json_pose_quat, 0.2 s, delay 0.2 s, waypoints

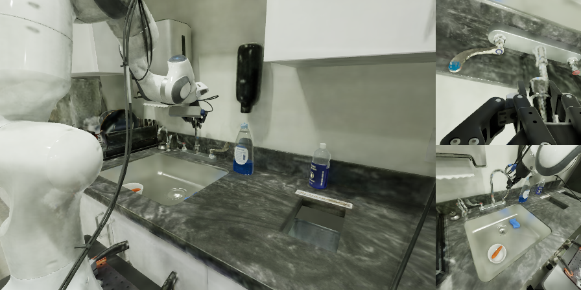R 693 213 206, 54 19 -82, -33 94 0, 29. Camera -100 -441 395, 80 54 -27, 56 -83 0
{"arm": {"position": [0.693, 0.213, 0.206], "rotation": [0.295, -0.158, 0.941, 0.052], "gripper": 0.029}}

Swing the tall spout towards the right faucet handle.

{"arm": {"position": [0.692, 0.214, 0.205], "rotation": [0.294, -0.161, 0.941, 0.051], "gripper": 0.031}}
